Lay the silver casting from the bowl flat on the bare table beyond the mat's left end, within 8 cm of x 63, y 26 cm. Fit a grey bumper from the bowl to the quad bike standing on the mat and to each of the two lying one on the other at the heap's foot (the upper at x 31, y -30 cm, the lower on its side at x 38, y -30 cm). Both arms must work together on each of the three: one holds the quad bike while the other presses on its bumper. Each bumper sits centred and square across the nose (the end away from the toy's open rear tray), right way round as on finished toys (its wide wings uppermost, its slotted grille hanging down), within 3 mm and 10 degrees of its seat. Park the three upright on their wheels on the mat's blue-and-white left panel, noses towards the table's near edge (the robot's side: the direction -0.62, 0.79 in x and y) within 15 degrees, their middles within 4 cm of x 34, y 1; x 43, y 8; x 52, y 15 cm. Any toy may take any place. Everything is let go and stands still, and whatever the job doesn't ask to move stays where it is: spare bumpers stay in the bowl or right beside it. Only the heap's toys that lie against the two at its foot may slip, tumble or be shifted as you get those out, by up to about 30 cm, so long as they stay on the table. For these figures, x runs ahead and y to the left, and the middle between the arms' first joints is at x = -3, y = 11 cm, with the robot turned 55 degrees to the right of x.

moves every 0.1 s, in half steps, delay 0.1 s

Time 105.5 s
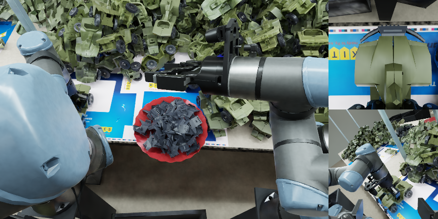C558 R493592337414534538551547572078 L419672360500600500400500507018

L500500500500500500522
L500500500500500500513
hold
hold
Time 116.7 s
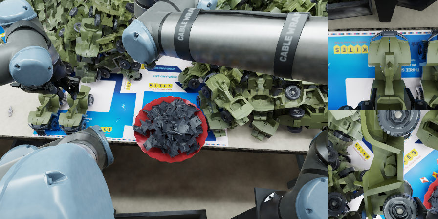C558 R484631390488598516570520432067 L420651360500600500400500507040

R498494498
hold
hold
hold
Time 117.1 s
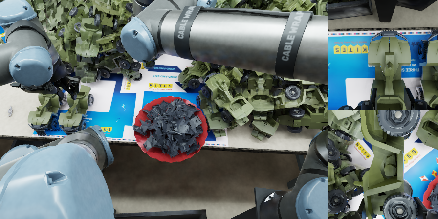C558 R483629390488598516570520432067 L420651360500600500400500507040

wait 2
R495500497500498502490
R488500490501492508490
R474498478503486516490
R459498460504476526490
R443492443506468535490
R435484426510460545490
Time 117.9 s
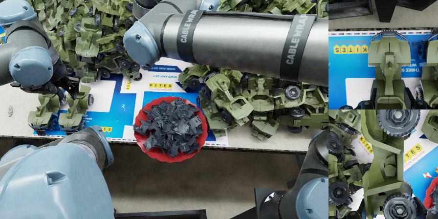C558 R480629387481597516572525435067 L420651360500600500400500507040

R429474409513452553490
R431464394518446558490
R439454381523442561490
R449446371525440563490
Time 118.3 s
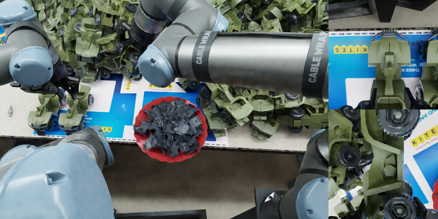C558 R472626378459590515576543451067 L420651360500600500400500507040

R464440364527440562490
R478436362529442560490
R491436368530446554490
R501442378527454548490
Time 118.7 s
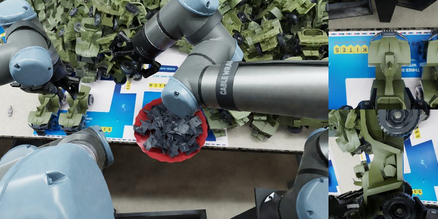C558 R467619362434574511571566475067 L420651360500600500400500507040

R509450397523462541490
R511462421517472530490
R509476448511482518490
R507486468508488511490
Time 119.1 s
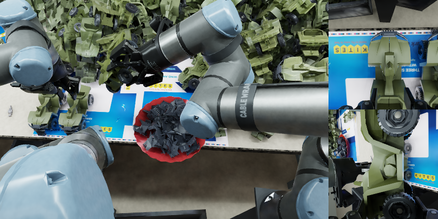C558 R467613350421561506560580493067 L420651360500600500400500507040

R503494483505494505490
R503498491
R501500496
hold
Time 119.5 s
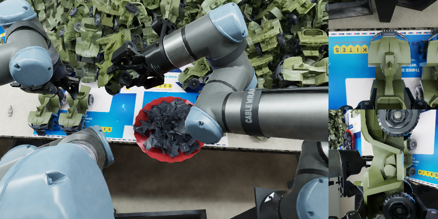C558 R467611347419558504558582498067 L420651360500600500400500507040

hold
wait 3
L502496500500500498500
L510488500499500492500
L522476498495502485500
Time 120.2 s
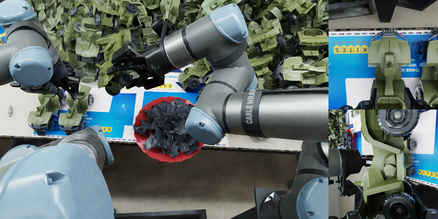C558 R468611347418558504558582498067 L420651360500600500400500507040

L536458498491504473500
L550438495490506463500
L566418493488506453500
L578396493488504443500
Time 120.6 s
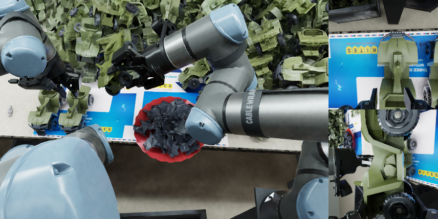C558 R468612347418558504558582498067 L423646359510599497401510508040

L586374493489502437500
L593354496492498432500
L595340498494496432500
L594330502499492433500
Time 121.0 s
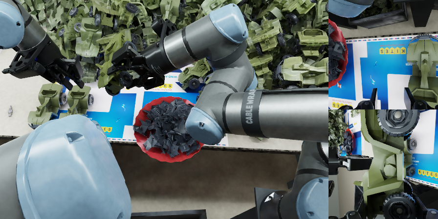C558 R468612347418558504558582498067 L433632359534594492407535508040

L588328505501490435500
L581332508502488441500
L569348512503488449500
L555370513503488459500
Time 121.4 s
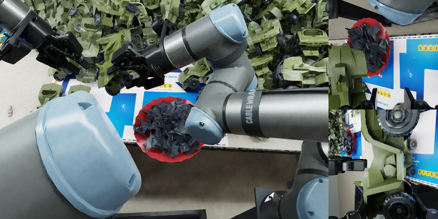C558 R468611347418558504558582498067 L444612359558581493419558505040

L541402511503490469500
L526436508503494479500
L515462504502496487500
L507480503501498494500
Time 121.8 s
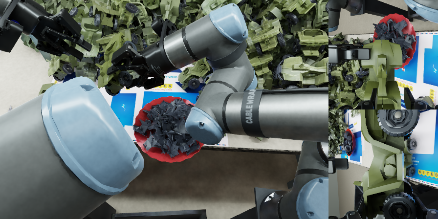C558 R468611347418558504558582498067 L450600360569572497428569503040

L502490502
L500496502
hold
hold
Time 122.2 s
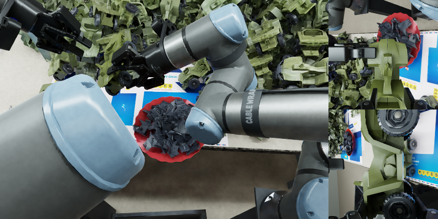C558 R468611347418558504558582498067 L450598360571571498429571503040

hold
L509512503
L534538506
L566572507
L598598503
L615608496
L606596490
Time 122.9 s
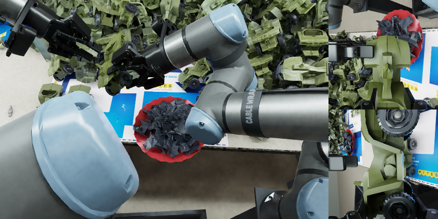C558 R468611347418558504558582498067 L457605361571571498429571502040

L577568489
L549542492
L527524493
L513512496
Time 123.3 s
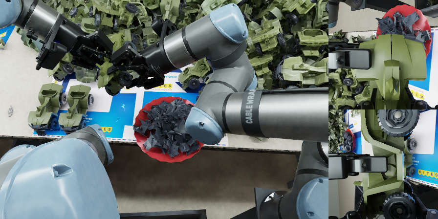C558 R468611347418558504558582498067 L467614361571571498429571502040

L508506497
L504504497
hold
hold
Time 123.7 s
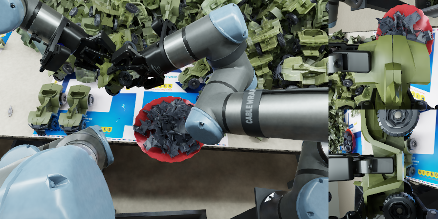C558 R468611347418558504558582498067 L468615360571571498429571503040

hold
hold
hold
L500498500500500500460
L500498500500500500460
